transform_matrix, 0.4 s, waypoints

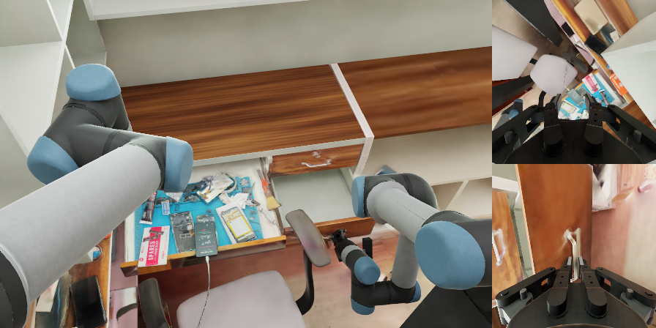R 470 -391 57, 77 -16 -62, -59 17 -79, 10. L 436 252 743, 0 0 -100, 80 60 0, 42. Camera -119 229 1431, 59 -25 -77, -39 -92 0
right matrix: -0.230 -0.593 0.771 0.470 -0.972 0.170 -0.160 -0.391 -0.036 -0.787 -0.616 0.057; gripper: 0.010
left matrix: -0.599 0.801 -0.001 0.436 0.801 0.599 0.003 0.252 0.003 0.001 -1.000 0.743; gripper: 0.042

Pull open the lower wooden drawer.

right matrix: -0.213 -0.598 0.773 0.462 -0.976 0.105 -0.188 -0.390 0.032 -0.795 -0.606 0.058; gripper: 0.000
left matrix: -0.661 0.750 0.001 0.442 0.750 0.661 -0.003 0.246 -0.003 -0.002 -1.000 0.739
